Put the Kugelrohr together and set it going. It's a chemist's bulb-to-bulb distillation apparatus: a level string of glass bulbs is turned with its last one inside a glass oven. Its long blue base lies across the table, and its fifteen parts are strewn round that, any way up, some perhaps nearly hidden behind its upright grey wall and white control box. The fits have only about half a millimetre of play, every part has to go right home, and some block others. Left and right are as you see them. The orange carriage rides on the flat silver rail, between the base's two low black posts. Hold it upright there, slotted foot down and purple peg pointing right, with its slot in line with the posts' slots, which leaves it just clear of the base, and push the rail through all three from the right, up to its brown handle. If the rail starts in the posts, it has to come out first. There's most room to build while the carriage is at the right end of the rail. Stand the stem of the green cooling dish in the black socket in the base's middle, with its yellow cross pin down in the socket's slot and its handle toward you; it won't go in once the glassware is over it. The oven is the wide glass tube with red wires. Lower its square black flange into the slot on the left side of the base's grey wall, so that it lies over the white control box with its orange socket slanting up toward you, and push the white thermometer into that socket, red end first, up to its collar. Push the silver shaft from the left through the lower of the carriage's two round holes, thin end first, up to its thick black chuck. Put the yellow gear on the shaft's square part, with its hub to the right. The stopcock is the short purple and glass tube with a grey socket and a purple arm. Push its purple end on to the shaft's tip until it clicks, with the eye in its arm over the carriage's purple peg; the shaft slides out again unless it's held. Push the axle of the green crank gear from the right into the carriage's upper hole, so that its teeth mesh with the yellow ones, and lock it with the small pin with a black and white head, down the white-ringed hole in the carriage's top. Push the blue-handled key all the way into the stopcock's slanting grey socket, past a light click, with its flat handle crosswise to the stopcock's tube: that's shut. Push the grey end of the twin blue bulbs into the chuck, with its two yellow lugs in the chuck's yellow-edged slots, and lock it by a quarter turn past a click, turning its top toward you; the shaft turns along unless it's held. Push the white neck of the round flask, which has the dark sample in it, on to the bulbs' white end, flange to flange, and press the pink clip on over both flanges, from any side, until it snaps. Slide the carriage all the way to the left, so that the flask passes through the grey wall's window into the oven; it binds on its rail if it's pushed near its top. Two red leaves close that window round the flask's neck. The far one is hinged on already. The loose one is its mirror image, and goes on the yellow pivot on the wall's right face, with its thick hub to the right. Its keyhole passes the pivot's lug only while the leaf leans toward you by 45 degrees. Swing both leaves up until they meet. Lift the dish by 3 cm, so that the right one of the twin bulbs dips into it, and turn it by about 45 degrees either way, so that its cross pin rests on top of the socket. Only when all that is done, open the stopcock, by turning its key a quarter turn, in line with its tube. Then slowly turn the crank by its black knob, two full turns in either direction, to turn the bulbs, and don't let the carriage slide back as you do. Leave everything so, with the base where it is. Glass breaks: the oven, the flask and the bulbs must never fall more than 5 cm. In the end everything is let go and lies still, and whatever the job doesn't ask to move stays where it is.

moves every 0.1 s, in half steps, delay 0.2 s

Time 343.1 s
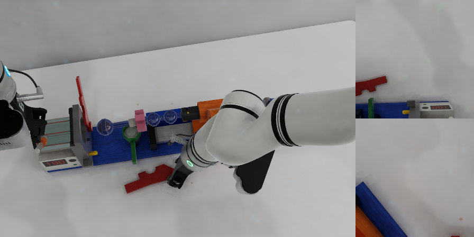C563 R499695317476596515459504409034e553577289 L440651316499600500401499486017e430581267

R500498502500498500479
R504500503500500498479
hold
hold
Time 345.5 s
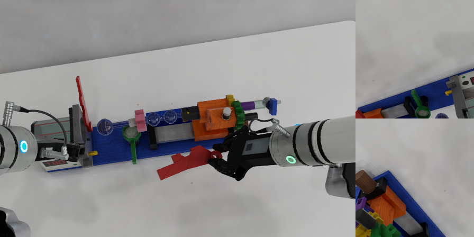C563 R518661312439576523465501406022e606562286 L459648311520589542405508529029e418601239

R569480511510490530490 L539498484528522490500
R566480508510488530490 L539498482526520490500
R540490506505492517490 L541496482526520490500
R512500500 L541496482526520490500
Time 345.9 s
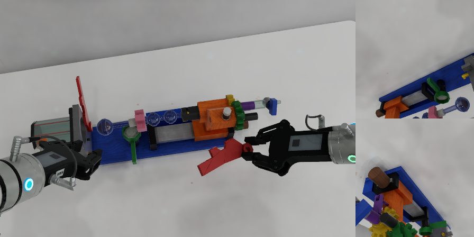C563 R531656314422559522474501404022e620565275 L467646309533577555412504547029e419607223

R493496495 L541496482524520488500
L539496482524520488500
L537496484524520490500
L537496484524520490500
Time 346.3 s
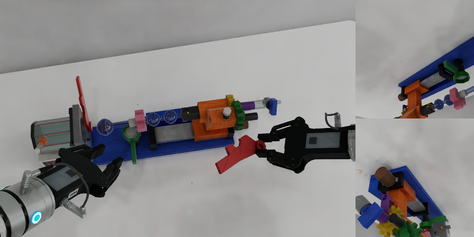C563 R535656315419555521476501403022e621567273 L476645306547562562422498562029e422610207

L539494486526520488500
L539494486524520488500
L539494486524520488500e513504484
L539494486524520488500
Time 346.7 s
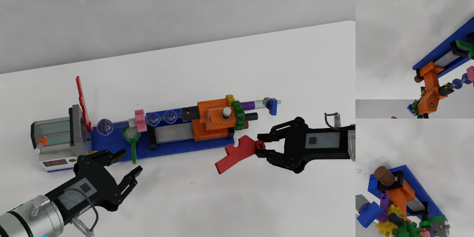C563 R535656315419555521476501403022e621567273 L483644303560548564432488573029e425610199

L537494485522520487500
L541492484524522488500
L543490486524522488500
L543490486524522488500
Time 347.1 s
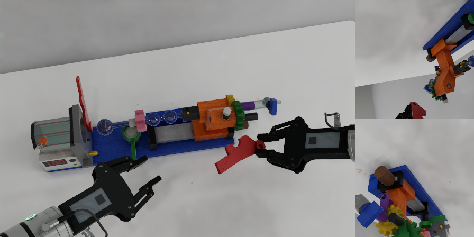C563 R535656315419555521476501403022e621567273 L491643300573532560444477580029e429612197

L527492494513512492500
L523492495511510494500
L526492492517514495500
L528494492515514492500
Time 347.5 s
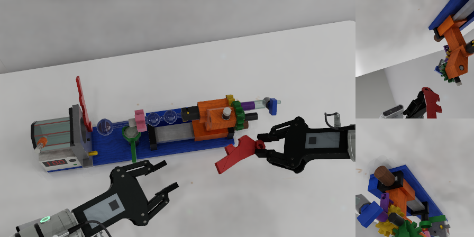C563 R535656315419555521476501403022e621567273 L498641297583517553455466583029e433616202

L517494497509508495500
L514494498507506497500
L515494496509508497500
L517496495509510495500
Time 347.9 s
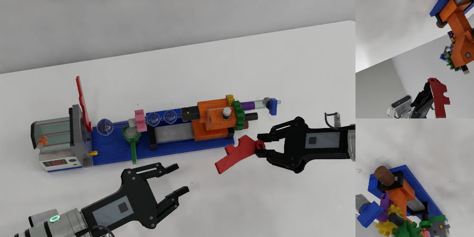C563 R535656315419555521476501403022e621567273 L502640296588510547460460582029e435618206

L515496496511508496500
L515496496509508495500
L513494496507508497500e493498517
L508496499e491496509
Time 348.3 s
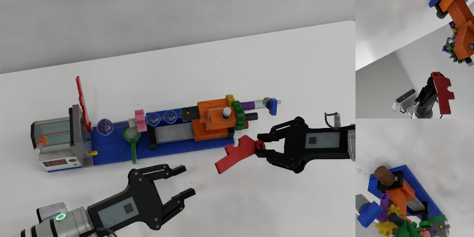C563 R535656315419555521476501403022e621567273 L505640294590505542465454582029e436618210

hold
hold
hold
hold
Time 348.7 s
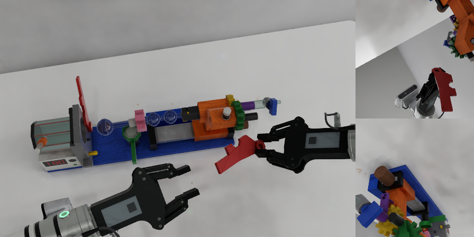C563 R535656315419555521476501403022e621567273 L506639294592503540466453581029e435619212

L520518513500498498500
L538530528498496498500
L546530529497496495500
L531518521
L528510515
L530504515e500500512
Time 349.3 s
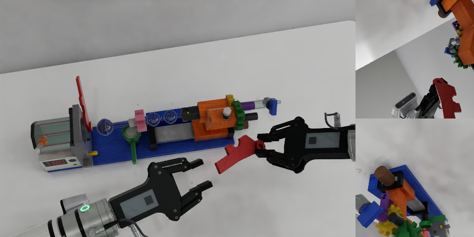C563 R535656315419555521476501403022e621567273 L512644299591502542463454581029e439620216

L528504513e496498512
L519502511
L513504508
L515502506
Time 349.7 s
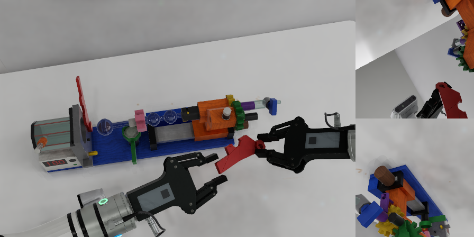C563 R535656315419555521476501403022e621567273 L518646302591502542463454581029e441621219

L512502504
L512500504e490496502
L514500504e487496504
L511500508
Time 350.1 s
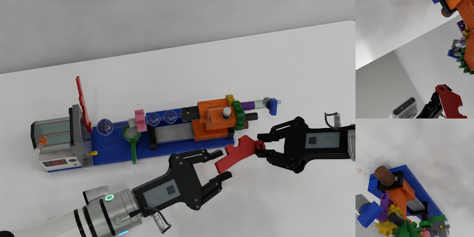C563 R535656315419555521476501403022e621567273 L520646303591502542463454581029e441621220

L505500505
L504500501500498500470
L502500500500498500470
L502500498500500500482
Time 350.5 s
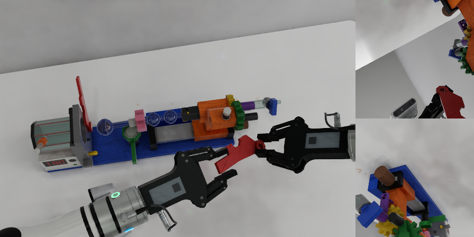C563 R535656315419555521476501403022e621567273 L522646304590502543463454581023e440620222

L502500498500500500483
L500500498500500500483
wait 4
R500500500500502500514
R500500500500502500513
R515490496500500500511
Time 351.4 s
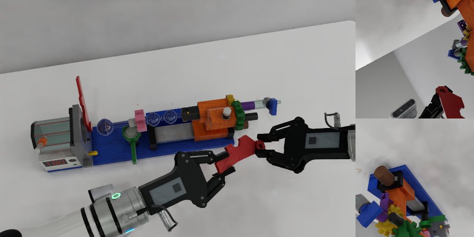C563 R534656315419555521476501403022e621567273 L522646304590502543463454580017e441620221

R530480492
R546472489
R553466486
R536480491
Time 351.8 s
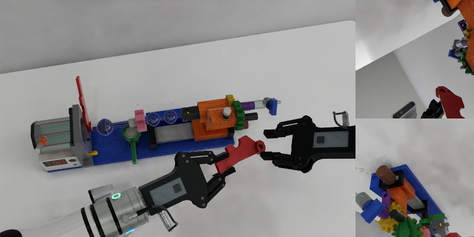C563 R538653314419554521476501403034e623564272 L522646304590502543463454580017e441620221

R513494496
R501498496
hold
hold
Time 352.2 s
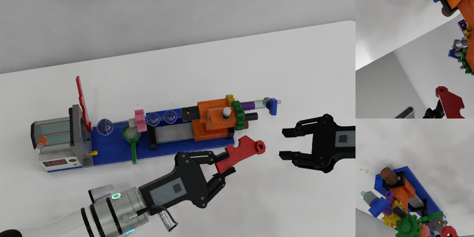C563 R543650313419555521476501403034e625560269 L522646304590502543463454580017e440620221

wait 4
R471492502504494499500 L479498503499496508490
R443484503507486497500 L459496506499492518490
R426476505509482497500 L444498507502490525490
R453486503506490499500 L463502504503494517490
R455488501504490499500 L465500505501496516490
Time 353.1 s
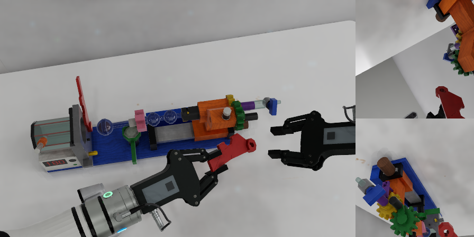C563 R537647313419555518481504402034e623559272 L517645305588509546463452580017e436619218

R443486505507486497500 L457498505501494520490
R424476504508482499500 L446496508502490525490
R453486501504488499500 L465502503501494516490
R453488501505488497500 L465502505503496517490
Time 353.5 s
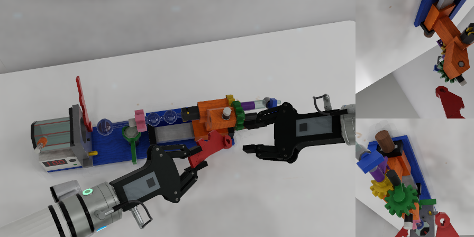C563 R526644314418556513490509401034e617557278 L509644306584519550466447578017e429615214

R441486503507486497500 L454502507501492520490
R424476504510482498500e457496532 L446500508502490525490
R457488503507488497500 L465502503501496516490e462468496
R457488505506488499500 L465510505501496516490e468470499
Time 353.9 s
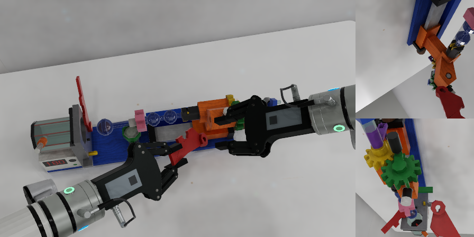C563 R516641313418556508499512401034e611555283 L503643307580528554468444576017e423611212

R442486507507486497500 L454516507501492520490
R423476502509482497500 L446518508502492525490
R451486500506488499500 L465512503501496516490
R455486501506488499500 L465522505503496517490
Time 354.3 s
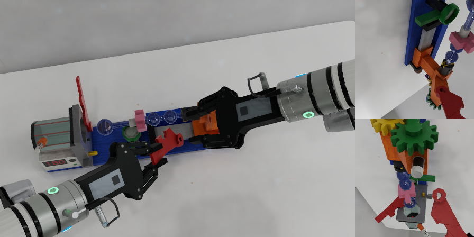C563 R504638315419558502510517402034e602553288 L493646308572539558473439575017e415604211

R443484503507486497500 L457536505503494521490
R425476502509482497500 L446544508501490522490
R454488499504488499500 L467526505502494514490
R453486501506488499500 L469526505502496514490
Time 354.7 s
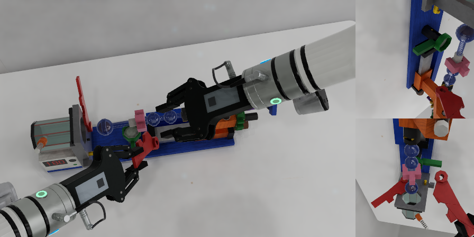C563 R493634315420560497519521404034e592551292 L485651309564547561478436573017e412601210

R441484503507484497500 L459538506501494520490
R429478501509482497500 L450542506503492523490
R454490499504488499500 L467528505502496514490
R462490498504490499500 L475522504500496510490e500502498
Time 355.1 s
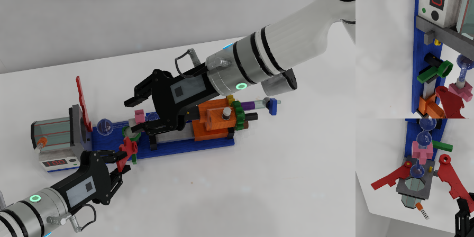C563 R482631316421561492528525407034e581550294 L477658309554554564482433572017e412600209

R464492500504492499500 L475522504500496512490
R462488498504492499500 L477520505502496512490
R472492498502492498500 L481518503501496508490
R476494500502494498500 L485514504501498506490
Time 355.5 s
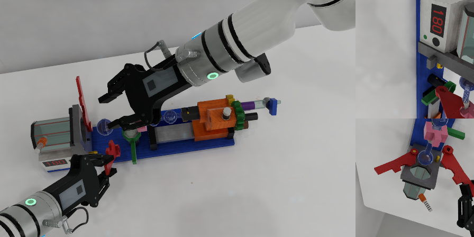C563 R475629317422562489534527410034e573549295 L472663310548558566486431571017e412600208

R482498501502496498500 L485510504501498506490
R482496497e488510500 L487508504
R484496500502496500500 L490508502501498504490
R486498500 L490510502501498506490
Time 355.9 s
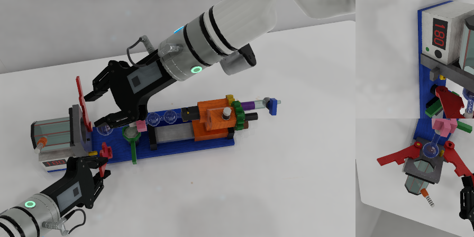C563 R470627317424563487538528412034e567550294 L469666310543561567488430571017e414602207

R486498500502496498500 L490510502
R488498498 L493502503
R494500499 L496500501
hold
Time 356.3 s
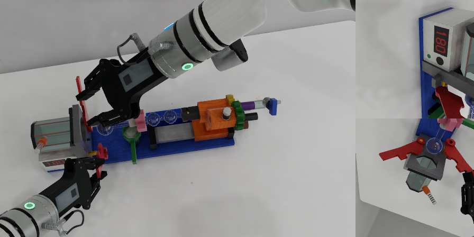C563 R467626317424564486540529413034e565551294 L467668311541562567489430571017e415603207

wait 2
L499500504502500502490
L499500506504500503490
L501498504
hold
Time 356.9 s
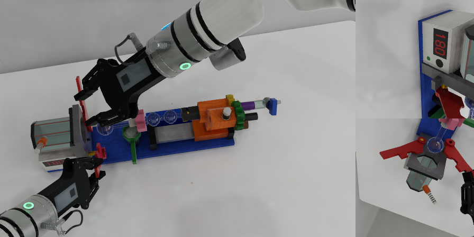C563 R467626317424564486541529413034e564551294 L466668311541561568490429570017e415603207

hold
hold
L494502499
L490502498
L492502499
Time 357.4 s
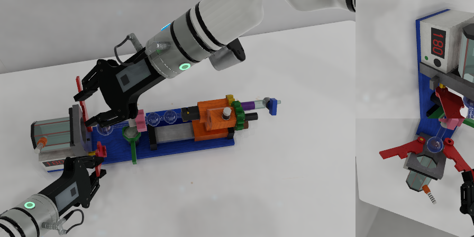C563 R467626316424564486541529413034e564551294 L467668311540561568490429569017e415603206

hold
L494500499
L488500498
L484502500
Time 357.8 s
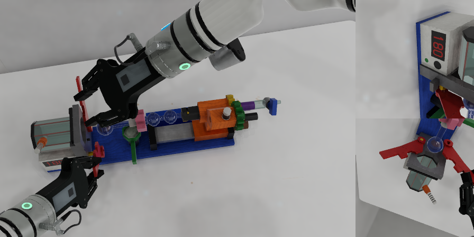C563 R467626317424564486541529413034e564551294 L466668311540561568490429569017e414602206

L484500500
L484500500
L482500499
L488500500
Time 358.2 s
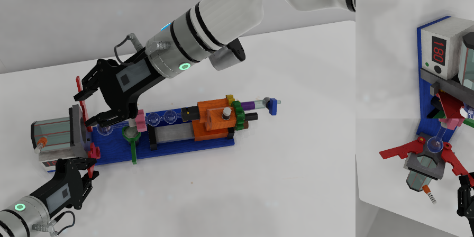C563 R467626317424564486541529413034e564551294 L463668311540561568490429569017e412600206

L488502500
L486502500
L488502500
L492502501
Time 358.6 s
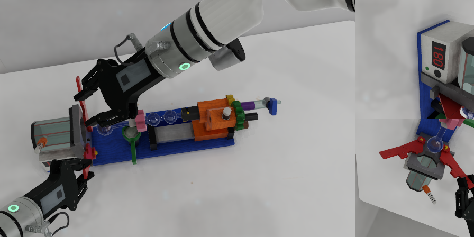C563 R467626317424564486541529413034e564551294 L461668310541561568490429569017e411598207

L494502501
L494502501
L494502501
L494502501
L494502501
L494502501
R527506508503506494466 L496500501
R556514519506510487466 L498500502
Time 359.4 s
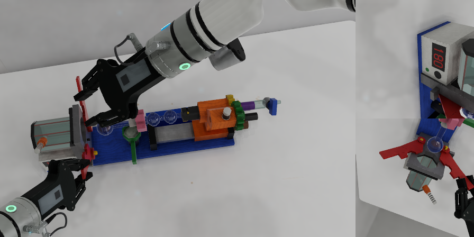C563 R467626317424564486541529413034e565551294 L461668310541561568490429569017e410597207

R571514527509514483479 L500498502
R544504519507510491500
R542504515505508491500 L500500502500500500514
R558512519506510487500 L500500502500500500510
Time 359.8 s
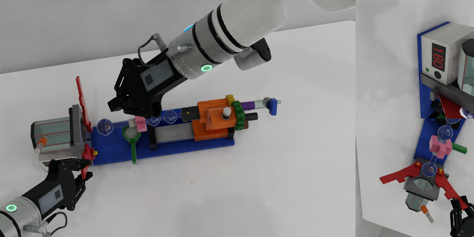C563 R477630320429571494537529412000e569545294 L461668310541561568490429570017e410597207

R569514523509512483500 L500500502500500500508
R542506515507508491500 L504496501
R542506515507508491500 L501490494
R558512517508510487500 L496486487
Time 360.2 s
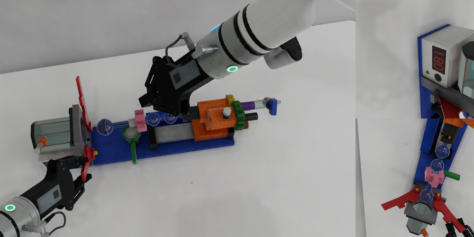C563 R488632323436577501533529410000e573538292 L460669311540561568490429570026e410597207

R570514521508512485500 L491488482
R542506515505508491500 L492494487
R543508513505508491500 L488488484
R556514517508510487500 L486480475
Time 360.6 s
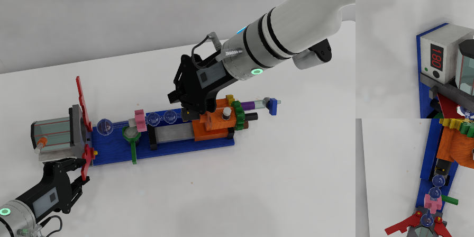C563 R499635326444582510530531410000e576533290 L459666308541561568490429570026e409595205

R568520521508512485500 L482478471
R539508512505508491500 L487488482
R539514510505506491500 L493496493
R552524516506508489500e504498499
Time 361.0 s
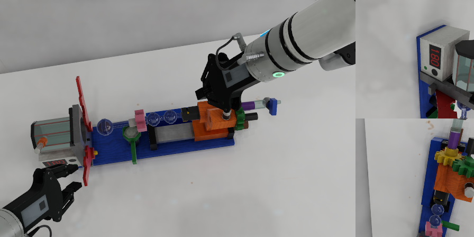C563 R510639329452586517526533409000e576529288 L457663304541561568490429570026e407591201

R566532518506512487500e502498498
R541520510505508491500
R537520508505508491500
R546528513506508489500
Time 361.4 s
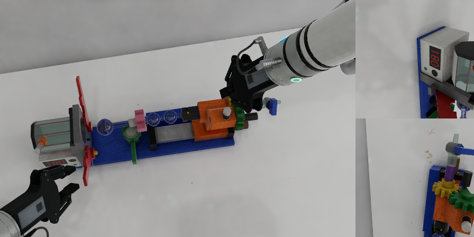C563 R521644333461589524523534409000e576529288 L456662304540561568490429570026e407590201

R561538514506510487500
R535524508503506492500
R536524504504506490500
R551530512506510489500
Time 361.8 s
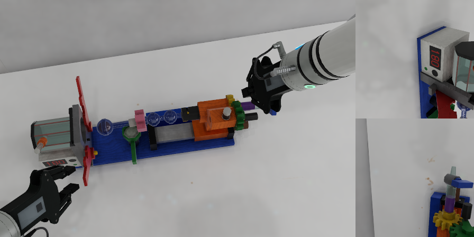C563 R531649336469590530520537409000e573529288 L456662304540561568490429570026e407590201

R559538513506510487500
R535524508503506492500
R536526504504508490500
R553532512506510487500
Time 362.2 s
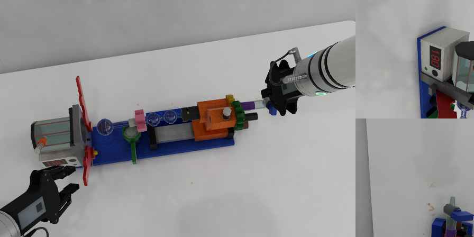C563 R540655339479591535517539410000e570531289 L456662304540561568490429570026e407590201

R557538509504510486500
R535524508503508492500
R523526510503504494500
R518532515503504496500
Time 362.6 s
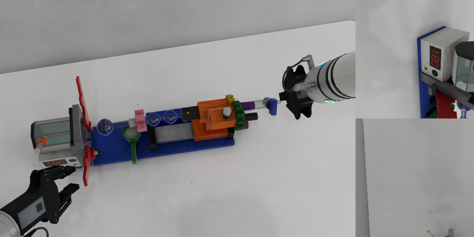C563 R550660341489591539514541410000e565535290 L456662304540561568490429570026e407590201

R520534513503504496500
R515528510503504496500
R509518505
R501514504
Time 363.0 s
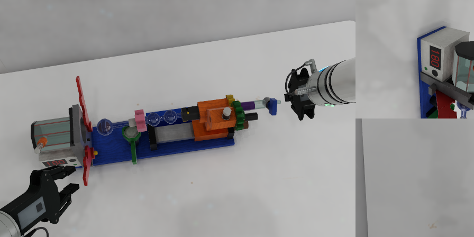C563 R554666344493591542513542410000e564540292 L456662304540561568490429570026e407590201

R499514506
R497516504
R498516502
R498516502
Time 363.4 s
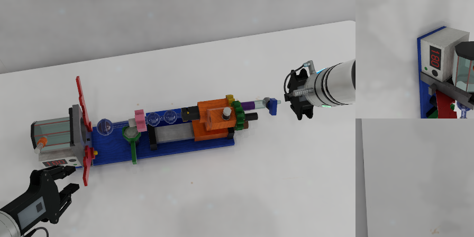C563 R554669345493590543513543411000e563544293 L456662304540561568490429570026e407590201

R496516501
R498512500
R498506498
hold
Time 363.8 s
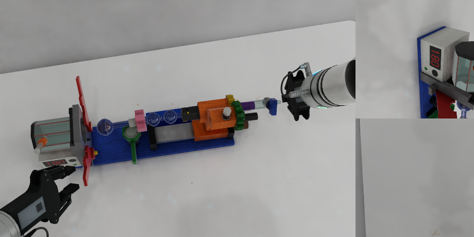C563 R554671346494590543513543411000e562546293 L456662304540561568490429570026e407590201

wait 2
R494502497
R488502496
R488500498
R486498500
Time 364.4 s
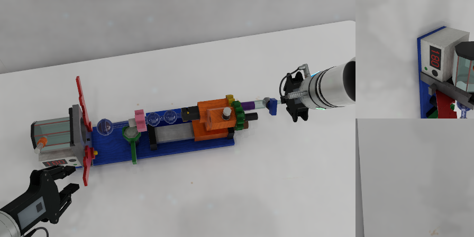C563 R553672346494590542513543410000e561547293 L456662304540561568490429570026e407590201

R484500498
R484500498
R484500498
R484498500
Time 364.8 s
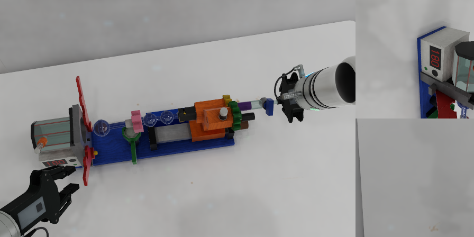C563 R551672346494590542513543410000e559547292 L456662304540561568490429570026e407590201

R484500498
R484500498
R482500497
R484500498
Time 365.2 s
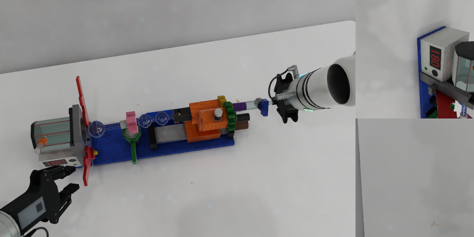C563 R549672345494590542513543410000e556547292 L456662304540561568490429570026e407590201

R484500498
R482500497
R484500498
R486500498
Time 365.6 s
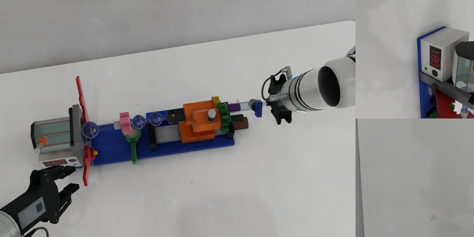C563 R546672345494590542513543410000e554547291 L456662304540561568490429570026e407590201

R484500498
R484498500
R484500498
R484500498
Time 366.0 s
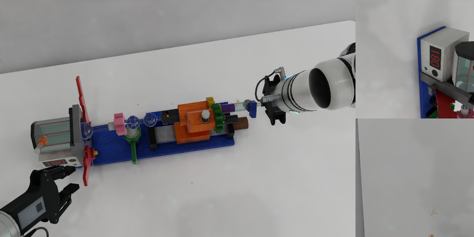C563 R543672345494590542513543410000e551547290 L456662304540561568490429570026e407590201

R484500498
R486498500
R484498498
R482500497
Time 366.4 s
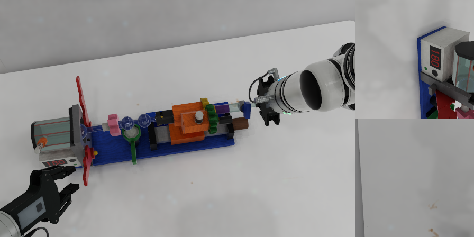C563 R541672344494590542513543410000e548548289 L456662304540561568490429570026e407590201

R482500499
R484500500
R484500498
R484500498
